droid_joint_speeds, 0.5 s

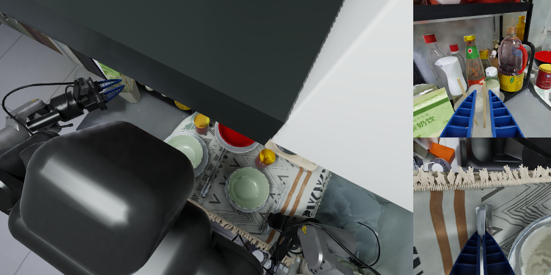R joints 16 -83 15 -117 98 -53 -73, 181 -349 22, -5 25 -97, 1 97 25, 3. L joints 36 55 5 -99 -4 -42 48, 321 362 170, 87 -49 -11, -49 -87 -7, 19. Camera 89 -132 963, 26 15 -96, 50 -87 0

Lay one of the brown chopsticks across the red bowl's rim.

[0.00, 0.01, 0.01, 0.00, 0.01, 0.01, -0.01, 0.82, 0.00, 0.00, 0.00, 0.00, 0.00, 0.00, 0.00, 0.80]
